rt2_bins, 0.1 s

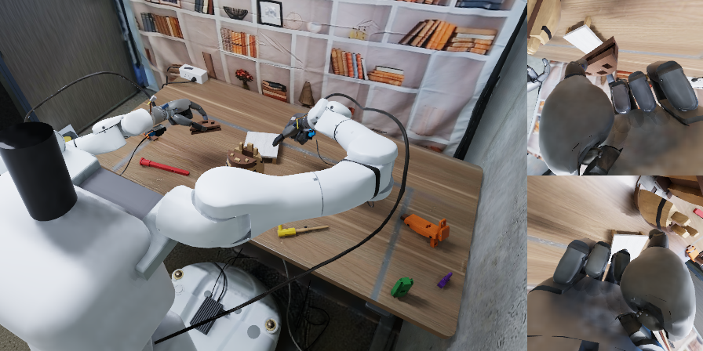R 592 -77 168, -39 37 -84, -91 -1 42, 52, tips -66 -133 233, -64 -197 232, -28 -136 138, -7 -141 132, 7 -152 120. L 531 197 189, 29 -55 -79, 85 52 -5, 41, tips -68 142 221, -69 196 222, -32 148 126, -15 158 120, 5 162 111. Camera -231 -439 965, 60 31 -73, 46 -89 0

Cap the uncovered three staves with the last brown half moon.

0 128 128 128 128 128 128 108 128 128 128 128 128 128 128 128 128 128 128 128 128 128 128 127 117 130 129 128 121 255 128 128 128 128 128 128 128 128 128 128 128 128 128 128 128
